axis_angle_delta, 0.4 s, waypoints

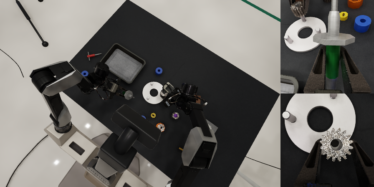R 434 -26 55, 11 64 -76, 99 -16 0, 43. L 298 134 105, 23 -90 -36, -97 -18 -16, 18. Camera 208 -21 855, 18 13 -98, 59 -80 0

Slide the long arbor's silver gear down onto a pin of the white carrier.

right position: 0.1 0.0 -0.6; rotation: 0.88 -0.08 0.48 0.3; gripper: 0.0
left rotation: -0.31 -0.92 -0.25 0.2; gripper: 0.0
